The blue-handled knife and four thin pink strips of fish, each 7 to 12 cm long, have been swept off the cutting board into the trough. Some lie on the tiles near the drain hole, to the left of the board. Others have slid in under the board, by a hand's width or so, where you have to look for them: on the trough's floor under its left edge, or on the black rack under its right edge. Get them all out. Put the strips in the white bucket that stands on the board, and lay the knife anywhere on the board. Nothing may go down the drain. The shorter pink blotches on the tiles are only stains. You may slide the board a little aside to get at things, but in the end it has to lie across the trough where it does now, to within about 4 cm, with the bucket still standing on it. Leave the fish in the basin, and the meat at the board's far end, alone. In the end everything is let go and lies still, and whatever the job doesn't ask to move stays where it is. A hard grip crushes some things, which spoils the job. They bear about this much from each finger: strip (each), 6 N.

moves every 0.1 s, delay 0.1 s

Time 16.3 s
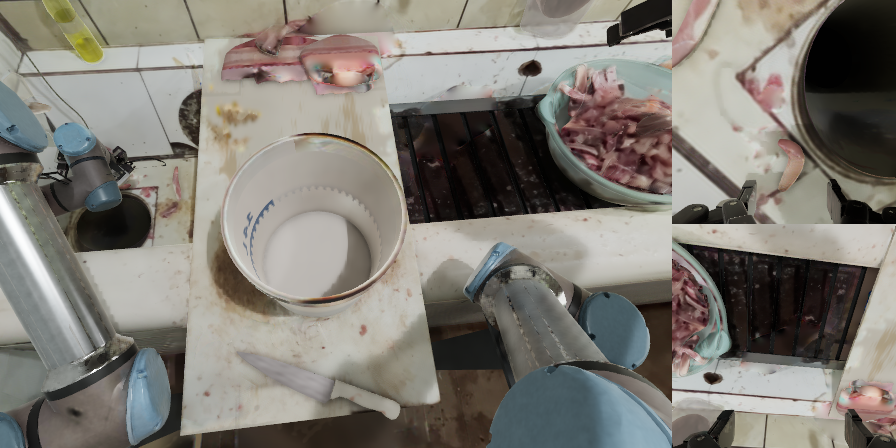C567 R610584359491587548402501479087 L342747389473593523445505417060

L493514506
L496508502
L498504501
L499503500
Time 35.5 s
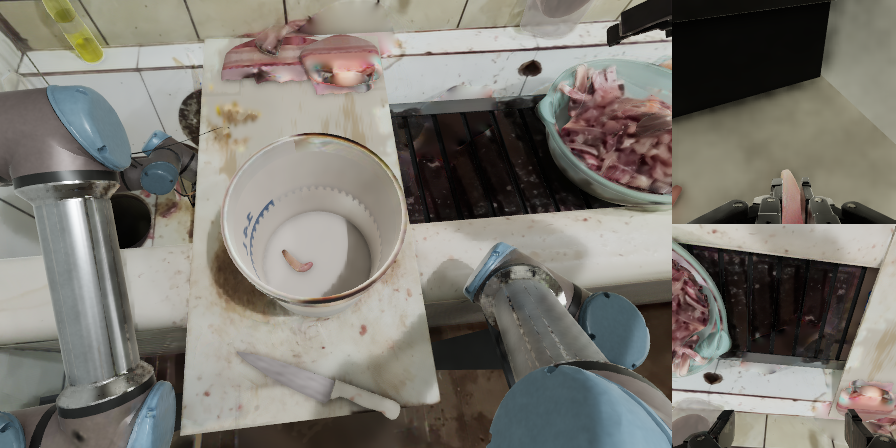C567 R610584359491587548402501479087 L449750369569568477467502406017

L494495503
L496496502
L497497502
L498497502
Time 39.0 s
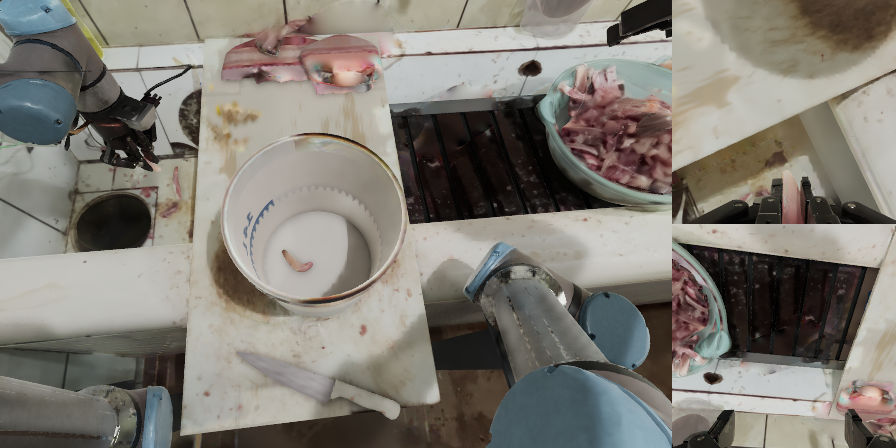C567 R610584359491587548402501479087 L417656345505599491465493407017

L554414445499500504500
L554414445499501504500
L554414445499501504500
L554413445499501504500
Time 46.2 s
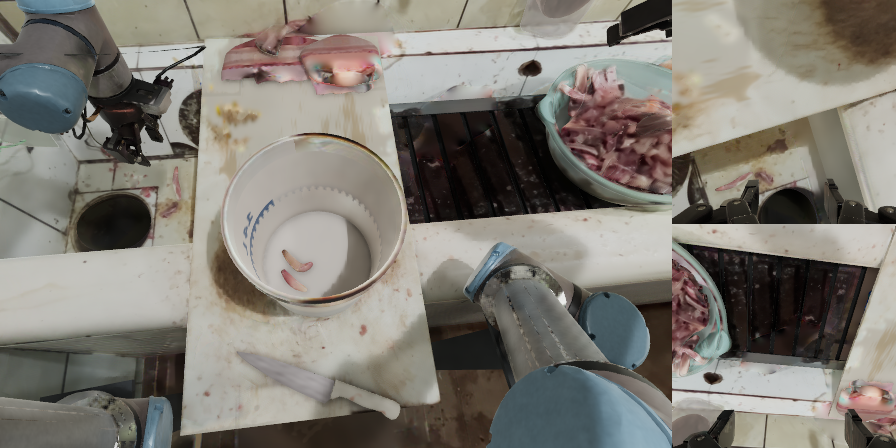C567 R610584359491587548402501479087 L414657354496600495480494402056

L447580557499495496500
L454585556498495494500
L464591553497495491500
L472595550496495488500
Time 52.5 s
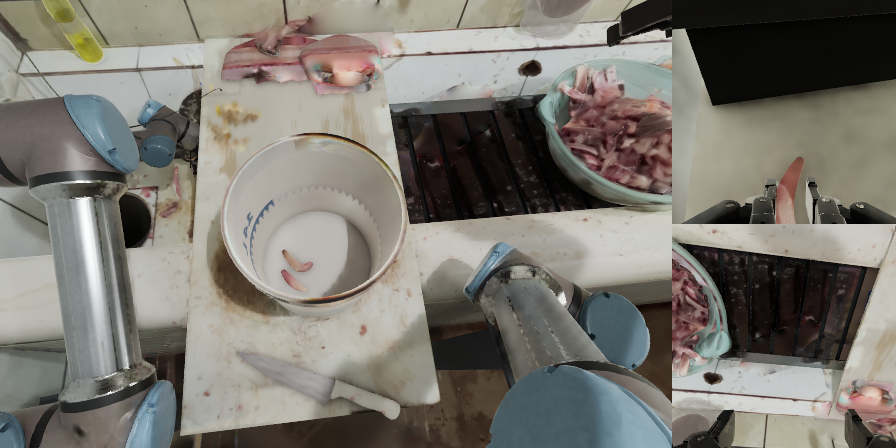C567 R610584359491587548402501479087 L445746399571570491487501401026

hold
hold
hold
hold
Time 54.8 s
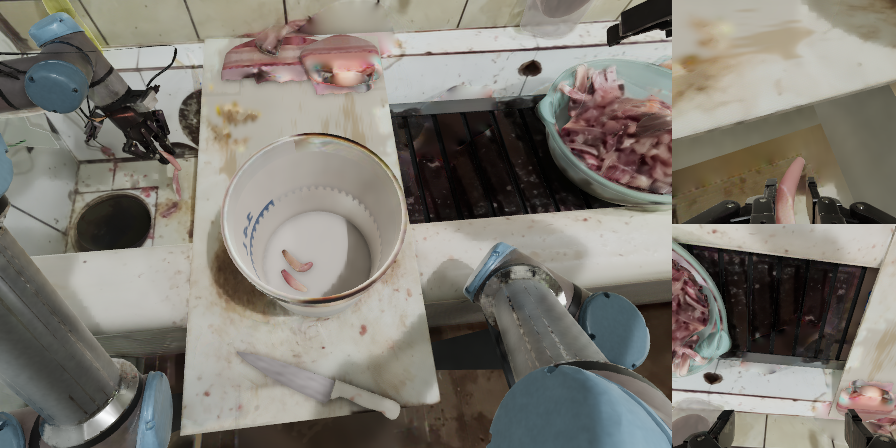C567 R610584359491587548402501479087 L410682367527594478474485405026

L540405455500502505500
L547407454500501503500
L551409454
L553410454
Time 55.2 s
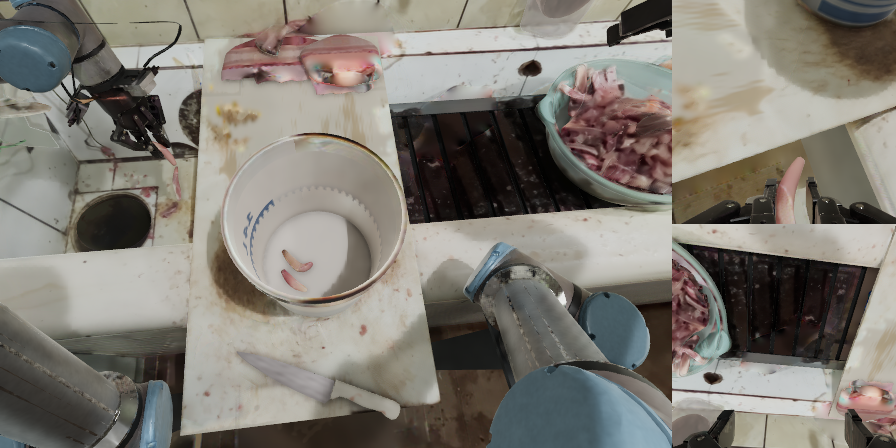C567 R610584359491587548402501479087 L420659357523595477474484405026

L555410454
L555410455500499500500
L555409455
L555409455
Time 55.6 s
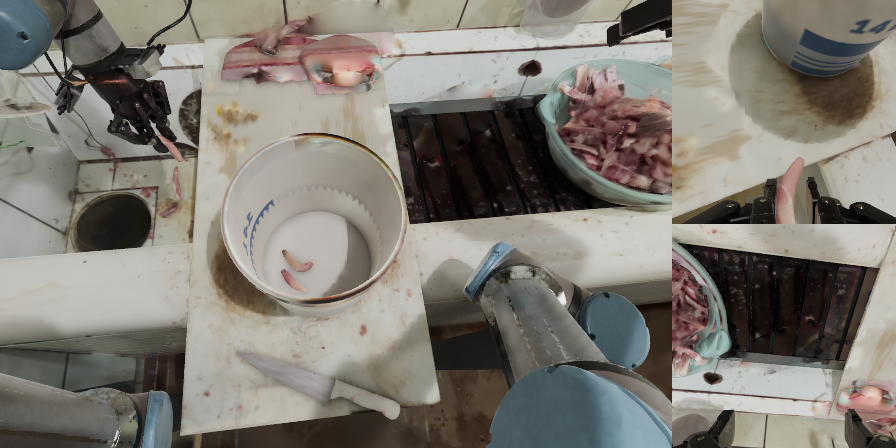C567 R610584359491587548402501479087 L433638346523595477474483405026

L555409455
L555409455
L560415453500499501500
L565420451
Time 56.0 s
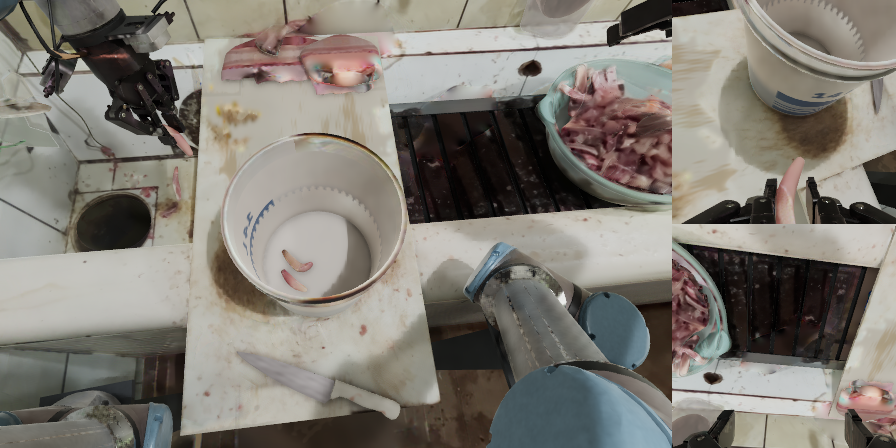C567 R610584359491587548402501479087 L446616335523595477475483405026

L575442449500500503500
L583461447499501504500
L588492449499502505500
L589517452498502507500
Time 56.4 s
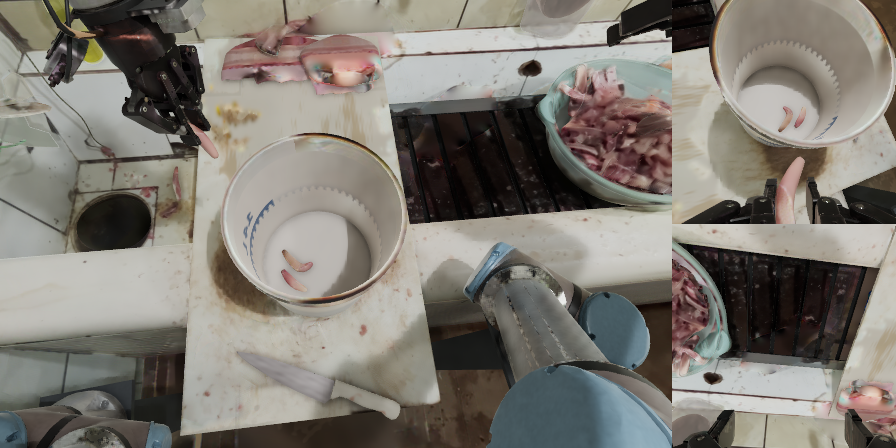C567 R610584359491587548402501479087 L464603323520595477475482405026

L588540457498502507500
L585556460498502508500
L580570463498502506500
L574578465499502505500
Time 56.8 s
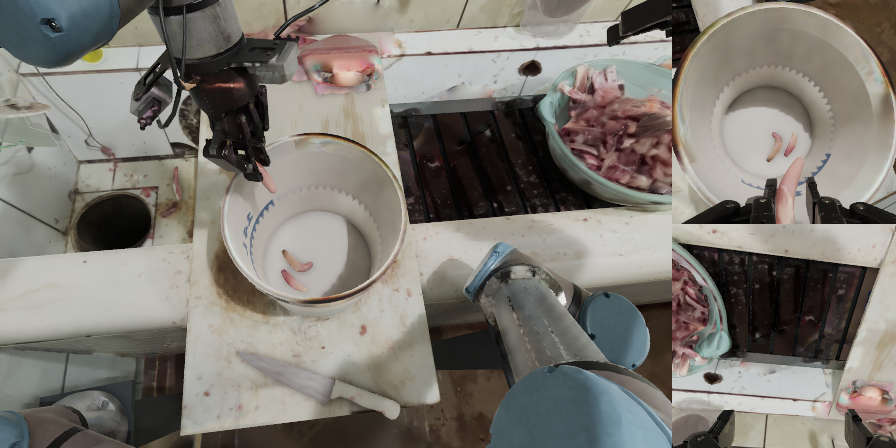C567 R610584359491587548402501479087 L485612313514596475475479405026

L564588468500501502500
L556594470500500499500
L543601472
L532606474500499499500
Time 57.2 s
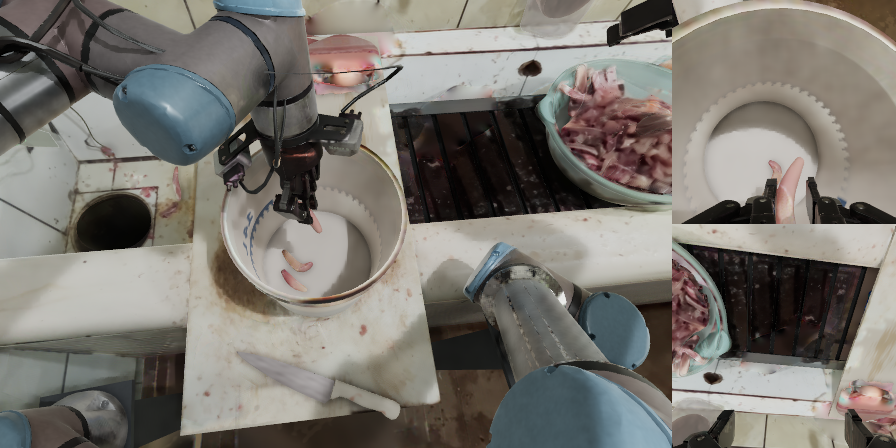C567 R610584359491587548402501479087 L500633306513596475474479406026

L517606476498500504500
L505604477497502509500
L494592480496503513500
L488580483495504515500
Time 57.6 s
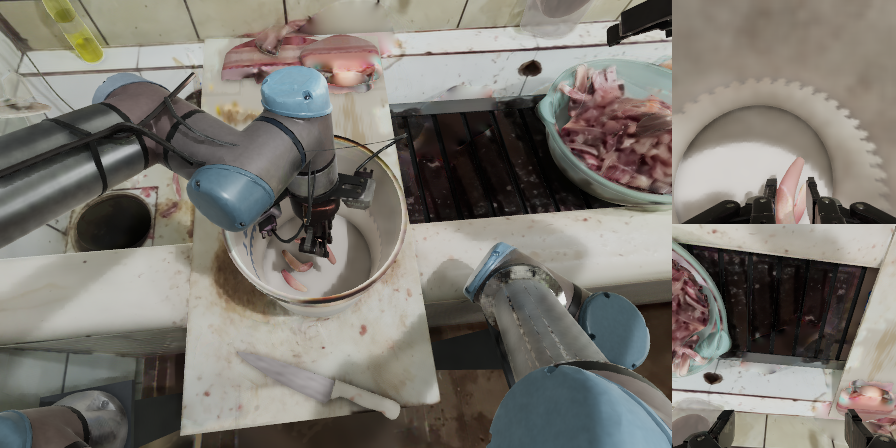C567 R610584359491587548402501479087 L504658301509596474475477406026

L487561487496503513500
L488546491496503511500
L492530494498502507525
L495519496498501505525
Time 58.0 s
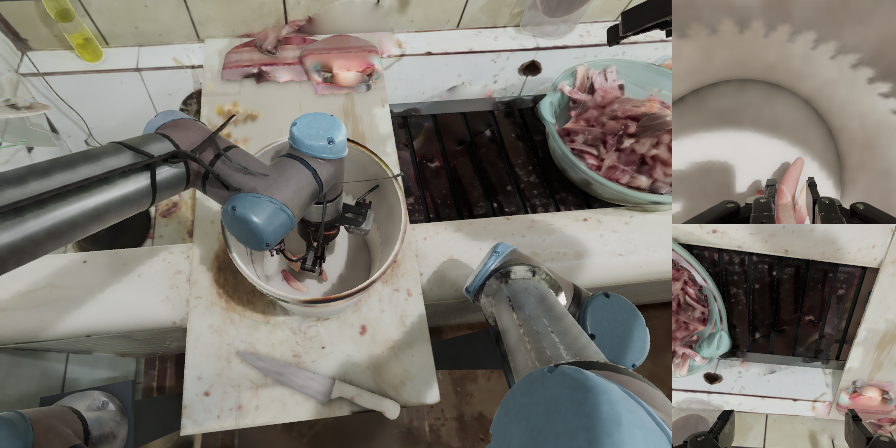C567 R610584359491587548402501479087 L501672298498596471475471408026

L498511497499501503525
L499506498499500502524
L500504499500500501510
L500502499
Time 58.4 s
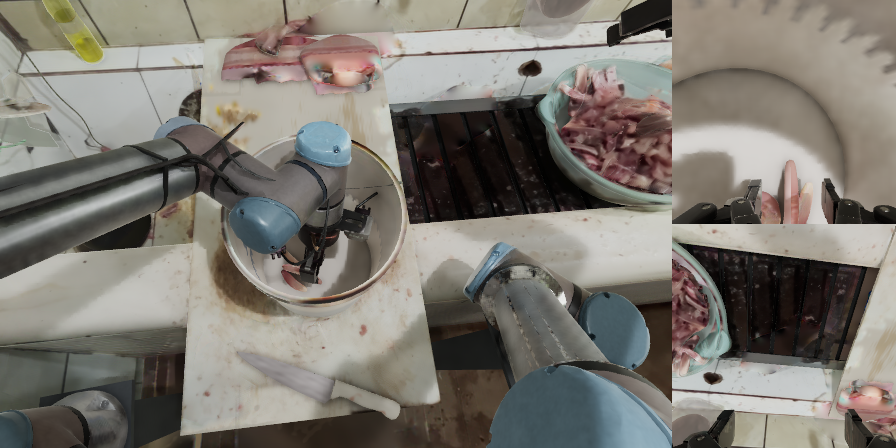C567 R610584359491587548402501479087 L500675297496595470475470408051

hold
hold
hold
hold
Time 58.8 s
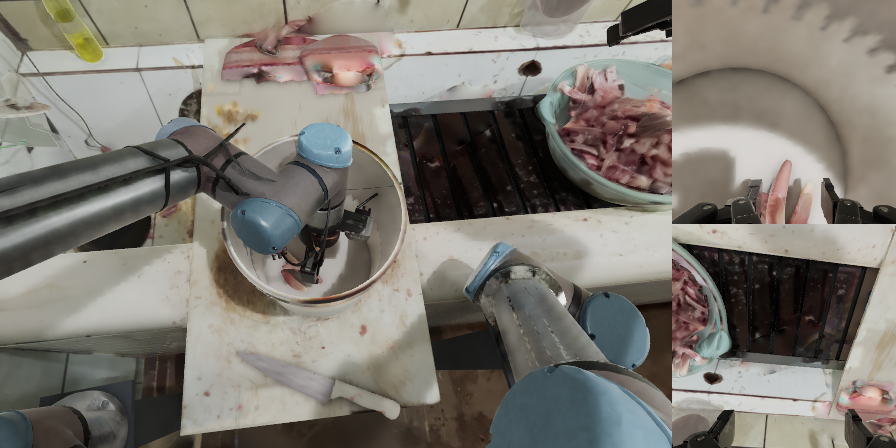C567 R610584359491587548402501479087 L500675297496595470475470408051

hold
L502494501499500498500
L504488502499500496500
L509469505499500491500
L513451509499500487500
L511429511501501487486
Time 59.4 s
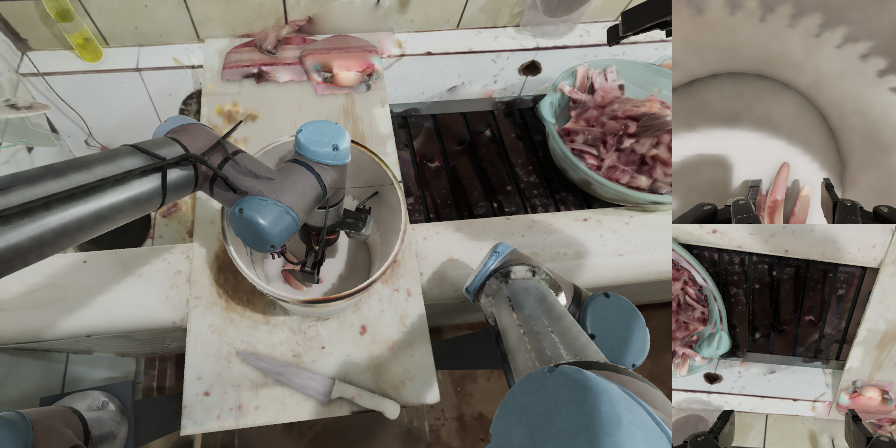C567 R610584359491587548402501479087 L501671297500595469474470408051

L507413511503502487486
L496402510507502493486
L486395509510503499490
L472395510512503503500
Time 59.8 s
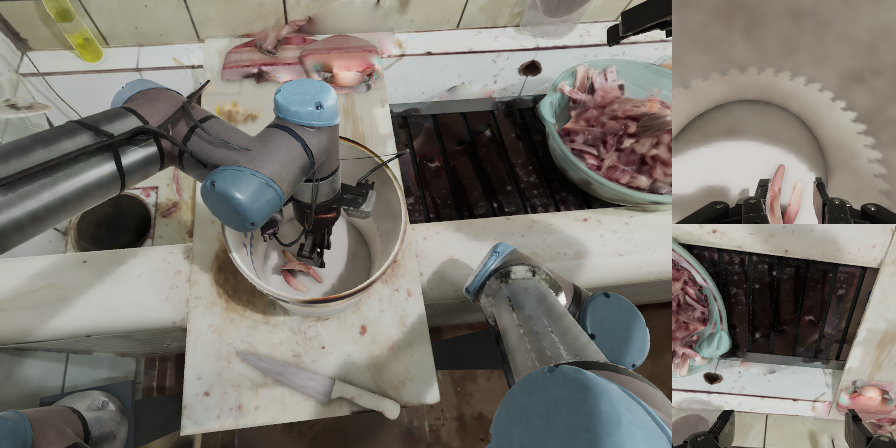C567 R610584359491587548402501479087 L503651300507596472470475408037

L461397512513503507500
L449403518512503507500
L440409523511503507500
L430419530509503505500
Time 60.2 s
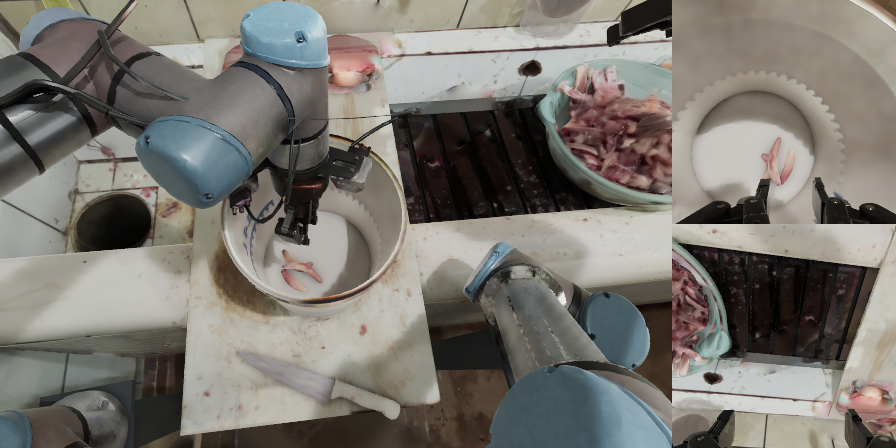C567 R610584359491587548402501479087 L493627303502598482469483407037

L423428535507504504500
L417451543506507503500
L413471548506511502500
L415500551505515501500
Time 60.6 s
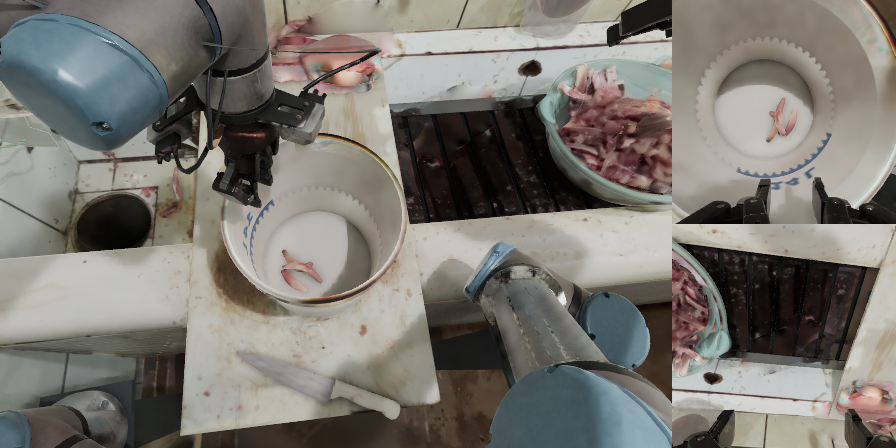C567 R610584359491587548402501479087 L475612313498599488465488407037

L417524553505518500500
L422544553505520500500
L425556553505522499500
L428563552505523499500
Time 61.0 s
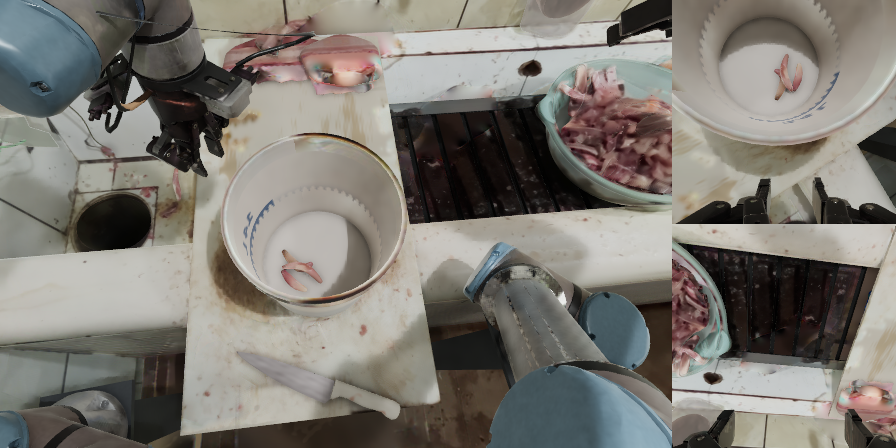C567 R610584359491587548402501479087 L455618325496600492451492413037

L429567552504523499500
L429569551504523499500
L430570551504523500500
L430570551504523500500
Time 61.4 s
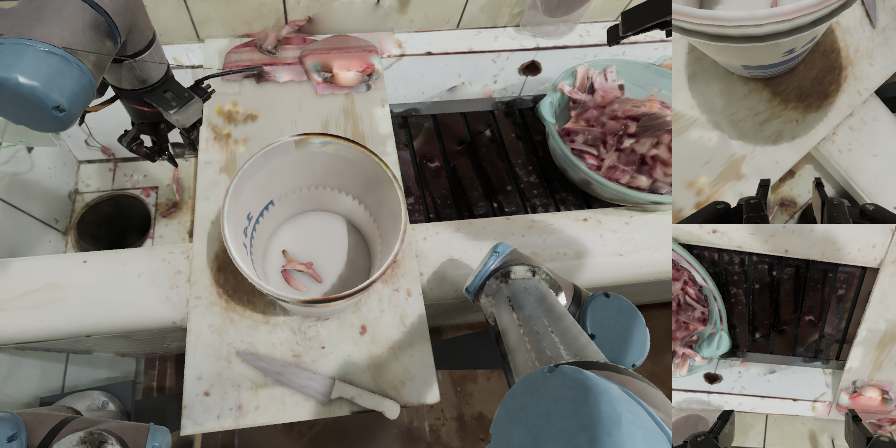C567 R610584359491587548402501479087 L439635338496600497435495424037

L430571551504523500500
L430571551504523499500
L430571551504523499500
L431572551505522499500
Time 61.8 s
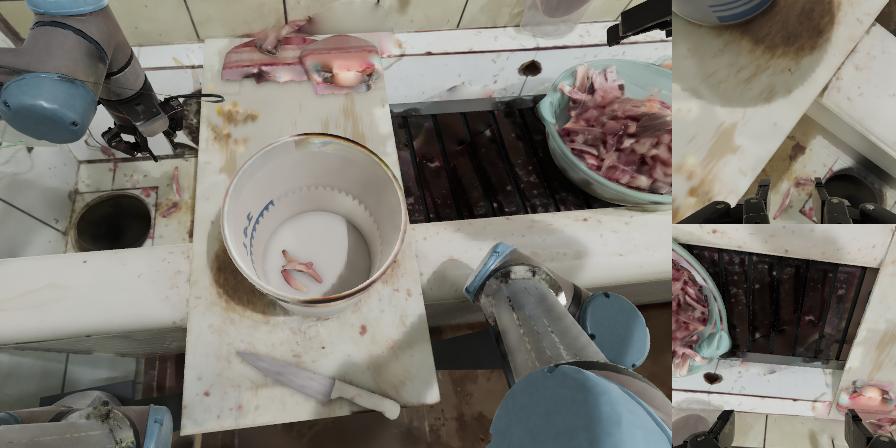C567 R610584359491587548402501479087 L422652351496600501422498438037

L433573551505522499500
L437577549505520500500
L441581548505519500500
L448586546506517500500
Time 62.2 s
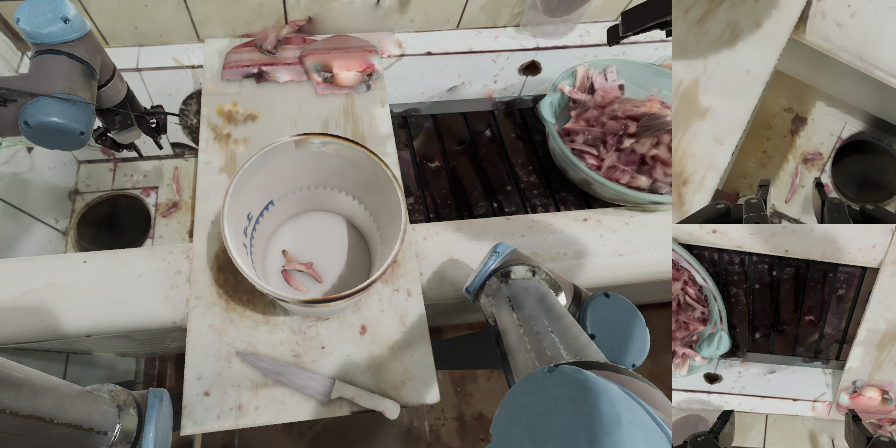C567 R610584359491587548402501479087 L406670363497600506412500453037

L453590545507515500500
L461594542507512500500
L466597540508510501500
L472600537508508501500
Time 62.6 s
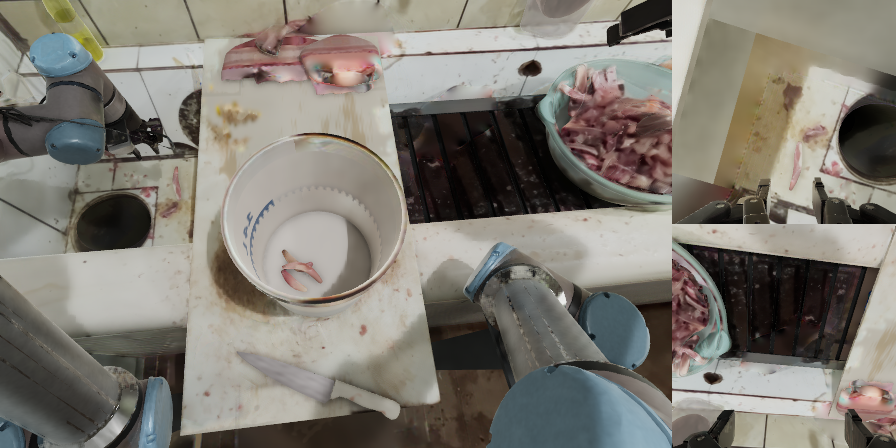C567 R610584359491587548402501479087 L396692374498599511407503464037

L476601537509506501500
L479603535509505501500
L480604534509505501500
L481601531509505501500
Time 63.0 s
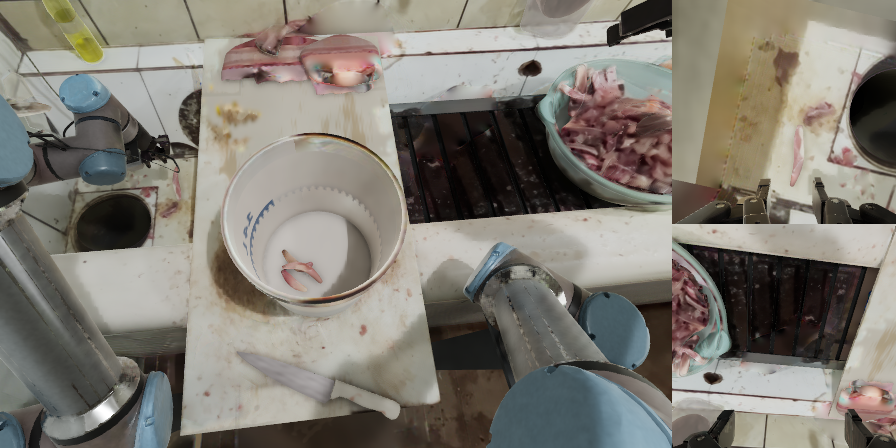C567 R610584359491587548402501479087 L390716383498598518405504469037

L481598528509504501500
L482586523508504501500
L484575519508503501500
L487557514506502501500
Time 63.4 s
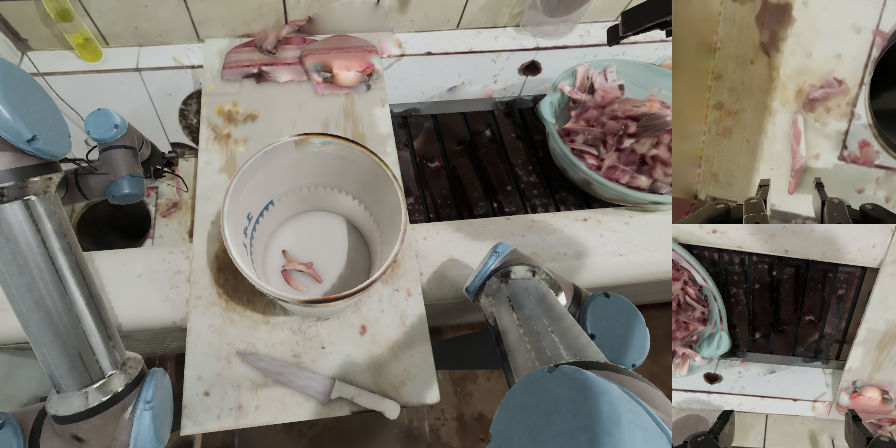C567 R610584359491587548402501479087 L386739389498597525404505473037

L490542511505502501500
L493526507503501501500
L495515505
L497508503
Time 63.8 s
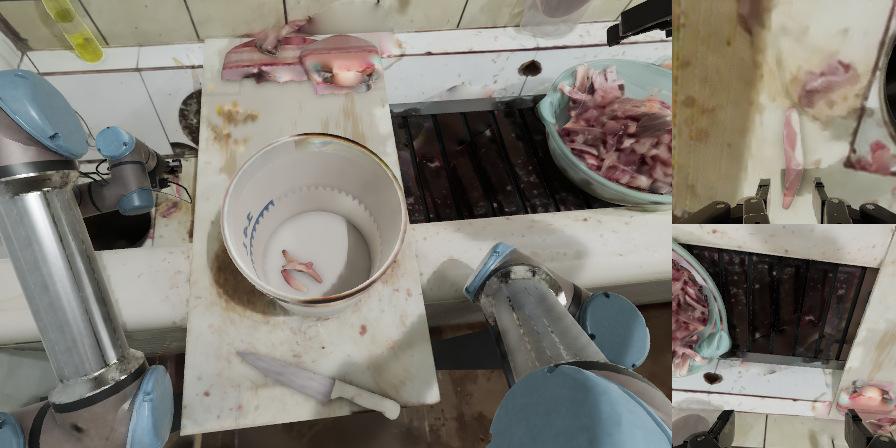C567 R610584359491587548402501479087 L384749391498596529403506475037

L497504502
L498501501
L498500501
L498500501
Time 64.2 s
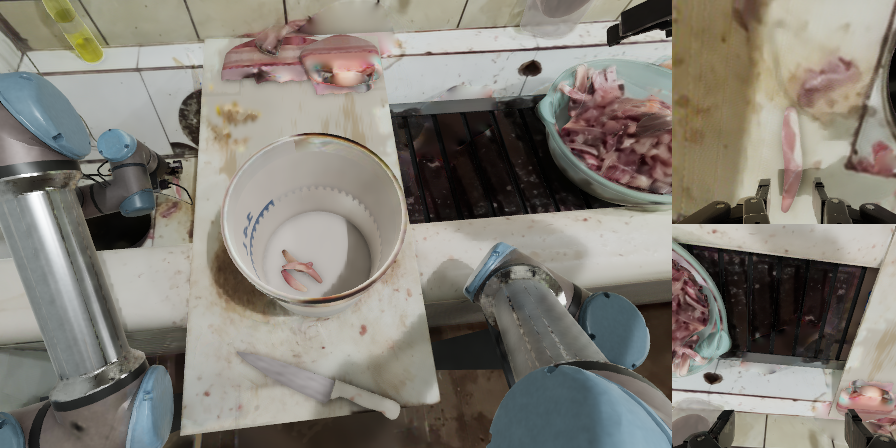C567 R610584359491587548402501479087 L384750391498596529403505475037

hold
hold
hold
hold
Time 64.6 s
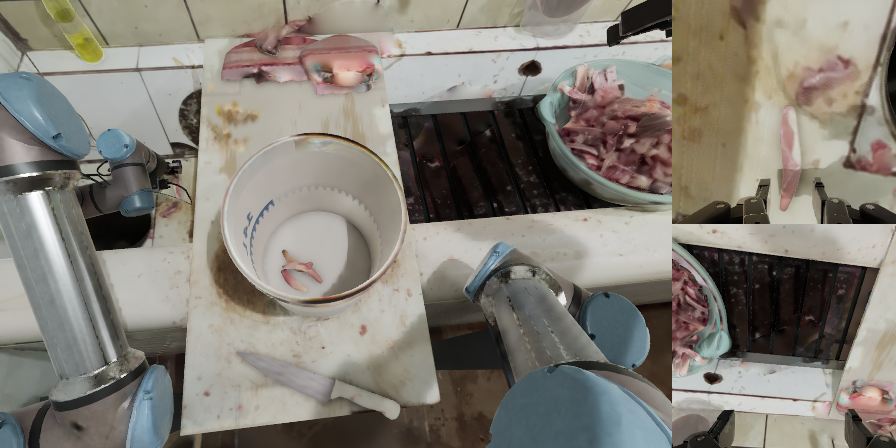C567 R610584359491587548402501479087 L383750392498596529403505475037

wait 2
L501505502
L501510503
L501516505
L501521505
L501523505
L501525504
